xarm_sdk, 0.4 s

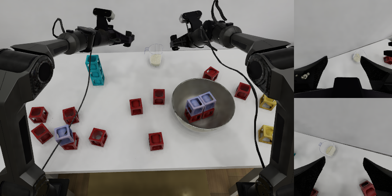R 552 -133 149, 66 27 -70, 32 -95 -6, 100. L 563 118 175, 76 -39 -52, -39 -91 11, 100. Camera -123 0 695, 59 2 -81, 1 -100 -2
right.set_servo_cartesian([552.3, -133.3, 148.5, -174.9, -45.1, 14.8])
right.set_gripper_position(850)
left.set_servo_cartesian([562.6, 118.2, 175.2, 167.9, -57.6, -13.0])
left.set_gripper_position(850)

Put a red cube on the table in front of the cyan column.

left.set_servo_cartesian([548.9, 96.3, 181.8, 171.9, -57.6, -23.9])
left.set_gripper_position(581)
